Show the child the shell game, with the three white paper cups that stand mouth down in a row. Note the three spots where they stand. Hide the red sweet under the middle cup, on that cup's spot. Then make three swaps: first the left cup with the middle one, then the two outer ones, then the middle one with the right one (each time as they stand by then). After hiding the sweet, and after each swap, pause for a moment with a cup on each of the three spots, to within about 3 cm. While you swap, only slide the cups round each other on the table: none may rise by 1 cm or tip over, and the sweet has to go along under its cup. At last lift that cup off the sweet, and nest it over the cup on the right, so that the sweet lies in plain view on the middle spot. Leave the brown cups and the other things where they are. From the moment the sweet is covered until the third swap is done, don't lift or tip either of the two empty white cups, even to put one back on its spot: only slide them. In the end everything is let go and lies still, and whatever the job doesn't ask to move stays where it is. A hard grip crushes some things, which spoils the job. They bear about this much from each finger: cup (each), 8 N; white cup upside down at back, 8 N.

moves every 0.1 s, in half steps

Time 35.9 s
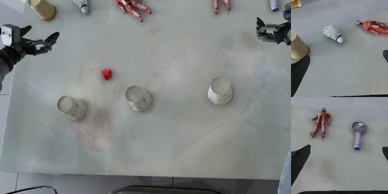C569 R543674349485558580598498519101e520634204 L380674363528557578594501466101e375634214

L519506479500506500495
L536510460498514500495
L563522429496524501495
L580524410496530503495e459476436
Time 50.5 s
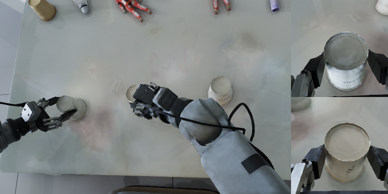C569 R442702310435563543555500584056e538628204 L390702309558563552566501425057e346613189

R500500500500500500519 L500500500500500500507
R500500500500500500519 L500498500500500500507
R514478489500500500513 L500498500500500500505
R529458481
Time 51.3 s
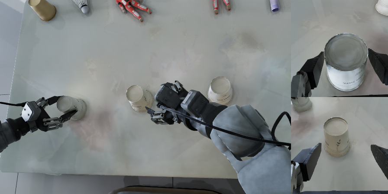C569 R463687303437562546559501581074e553616192 L390701309558563552566501425063e346613189

R638486487500516498500
R638494491500516500500
R641508493500516500500e524454451
R642520491500518498500e515462455
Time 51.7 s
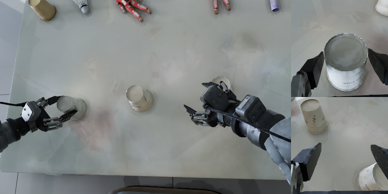C569 R491686302442562553567500574074e561605183 L390701309558563552566501425063e346613189

R632524490498518498500
R618526491498514498500
R588520493500510498500
R568518493498508498500
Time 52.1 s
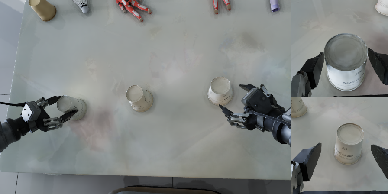C569 R511689300447562557574500568074e564600178 L390701309558563552566501425063e346613189

R534510496
R514506500
hold
hold
R483518517
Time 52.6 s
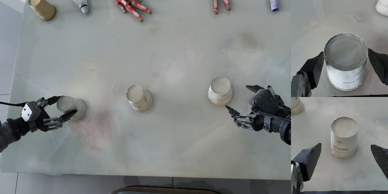C569 R514690300448563558574501567074e564599178 L390701309558563552566501425063e346613189

R465538536
R457548544500500500495
R459548545500500500495
R467538536500500500495
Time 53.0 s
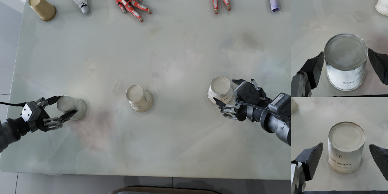C569 R506699309447563558574500567070e559609185 L390701309558563552566501425063e346613189

R476530526500500500495
R490518512500500500495
R497508505500500500495
R500504500500500500495 L500502500500500500495
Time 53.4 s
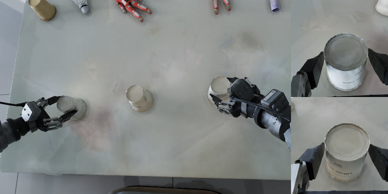C569 R504702311447562558574500567064e556612188 L390701309558563552566501425062e346613189

R498502500500500500495 L500502500500500500495
R498502500498500500495 L500500500500500500495
R498502498498500500495 L500500500500500500495
R498502500500500500495
